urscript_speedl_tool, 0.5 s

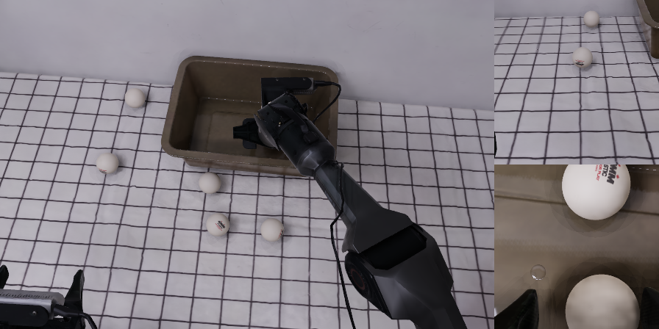R 49 784 521, -1 90 43, 100 0 3, 57. L -275 653 205, 4 39 92, 100 3 -6, 96. Camera 815, 0 86 51, 100 0 0

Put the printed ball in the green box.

speedl(in_tool([-0.060, 0.111, -0.211, 0.03, -0.13, -0.14]), a=5) # right
rq_move(0) # right
speedl(in_tool([0.129, 0.009, 0.063, -0.01, -0.61, -0.16]), a=5) # left
rq_move(53) # left
